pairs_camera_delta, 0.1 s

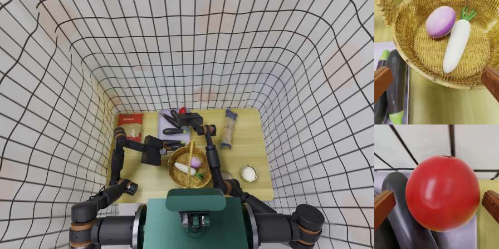R -17 -73 1232, -30 -38 87, 95 -8 29, 72. L -107 173 1040, 71 34 62, -7 91 -41, 72. Camera 1155, -1 -41 -91

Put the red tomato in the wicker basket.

R: position x=-3 y=-4 z=+11 rotation rx=-0.1 ry=+0.0 rz=+0.1 grip=+1 | L: position x=+0 y=+0 z=+0 grip=+1
